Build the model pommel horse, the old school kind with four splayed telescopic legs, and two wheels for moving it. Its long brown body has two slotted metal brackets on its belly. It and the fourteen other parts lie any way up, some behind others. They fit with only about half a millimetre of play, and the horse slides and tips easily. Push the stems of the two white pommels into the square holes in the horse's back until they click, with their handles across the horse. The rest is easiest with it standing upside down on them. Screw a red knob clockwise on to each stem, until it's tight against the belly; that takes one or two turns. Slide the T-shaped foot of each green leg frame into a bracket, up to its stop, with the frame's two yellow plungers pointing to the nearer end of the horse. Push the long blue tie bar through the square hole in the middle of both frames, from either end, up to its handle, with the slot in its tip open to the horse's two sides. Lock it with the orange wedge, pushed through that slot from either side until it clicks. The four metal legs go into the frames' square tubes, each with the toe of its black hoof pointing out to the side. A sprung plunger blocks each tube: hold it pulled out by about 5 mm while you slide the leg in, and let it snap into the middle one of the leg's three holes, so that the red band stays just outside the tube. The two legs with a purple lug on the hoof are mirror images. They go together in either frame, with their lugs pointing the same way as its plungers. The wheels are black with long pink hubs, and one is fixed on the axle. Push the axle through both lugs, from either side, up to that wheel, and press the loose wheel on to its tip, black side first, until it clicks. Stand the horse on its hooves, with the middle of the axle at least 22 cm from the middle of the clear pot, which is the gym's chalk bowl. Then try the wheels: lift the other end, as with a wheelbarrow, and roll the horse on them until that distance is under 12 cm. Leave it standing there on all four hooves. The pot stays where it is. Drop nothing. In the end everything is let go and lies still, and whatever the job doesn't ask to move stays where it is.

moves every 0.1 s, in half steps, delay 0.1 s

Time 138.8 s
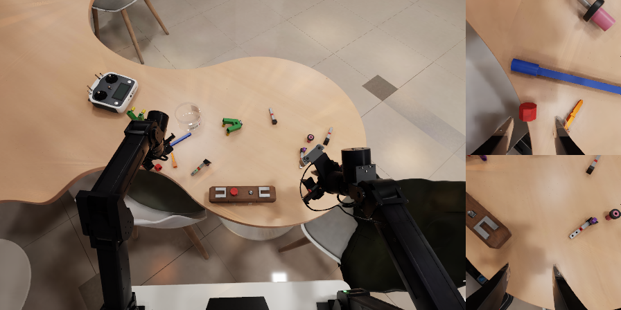C562 R552680327461579547578501562042 L428709359483598513566502575041

L500498483475500469500
L501498484480500472500
L506498487488500482500
L508498491494502491500
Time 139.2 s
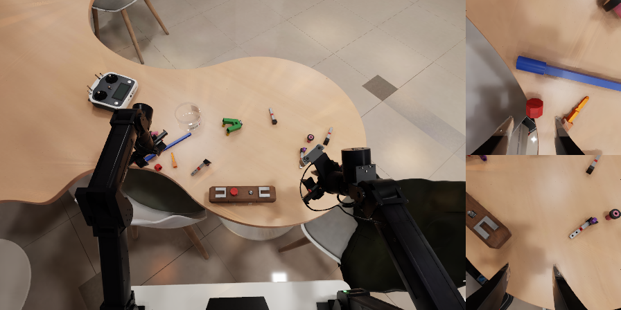C562 R552680327461579547578501562042 L426709357497600501565501576041

L512498493
L511500498
L509500497
L509500497
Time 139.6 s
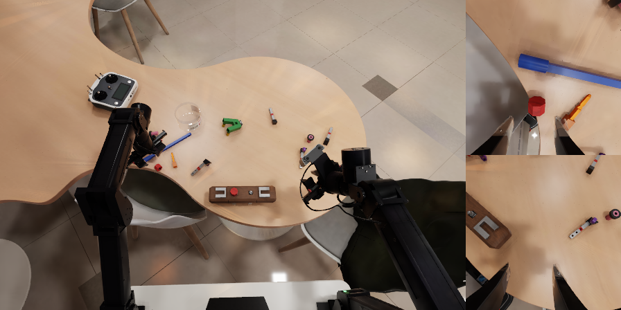C562 R552680327461579547578501562042 L427709357498600501566501575041

L507500497
L504500498
hold
hold
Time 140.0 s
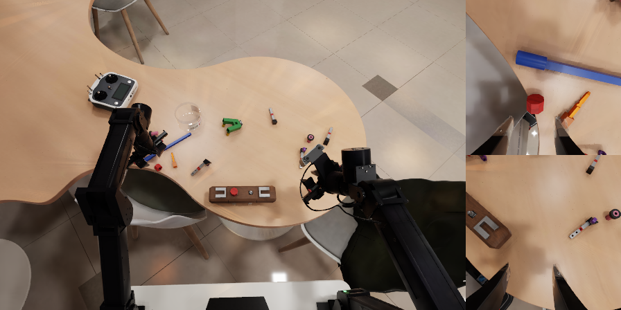C562 R552680327461579547578501562042 L427709357499600500566500575041

hold
L512500493513500513500
L521500487524500529500
L523492494534500533500
L516490498535498526500
